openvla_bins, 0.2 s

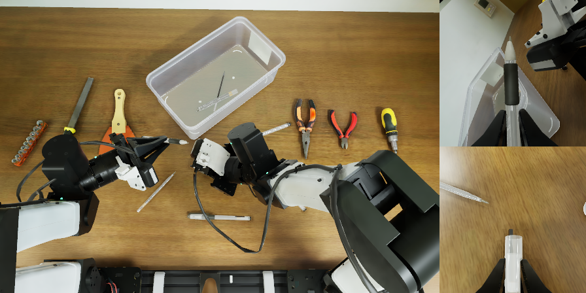R -36 53 750, -69 2 72, 32 -89 34, 12. L -119 -8 647, 85 -42 33, 24 85 47, 10. Camera 747, 1 -36 -93

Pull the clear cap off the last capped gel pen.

129 128 128 127 129 128 0 128 128 128 128 128 128 0
